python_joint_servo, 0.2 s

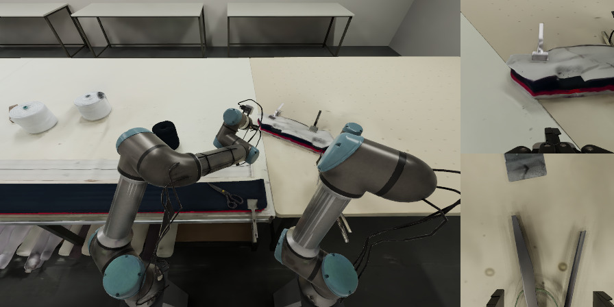R joints 56 -72 110 -127 -90 -25, 519 -538 51, -1 1 -100, 14 99 0, 88. L joints 46 -52 80 -163 -84 -186, 740 -127 186, 58 -41 -70, -57 -82 0, 0. Camera -123 8 940, 66 -1 -75, -1 -100 0
right.servo_j([0.981, -1.262, 1.922, -2.222, -1.572, -0.445])
right.gripper.move(0.088)
left.servo_j([0.811, -0.910, 1.402, -2.849, -1.463, -3.245])
left.gripper.move(0.000)

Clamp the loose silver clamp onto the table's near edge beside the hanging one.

right.servo_j([0.968, -1.280, 1.987, -2.275, -1.568, -0.445])
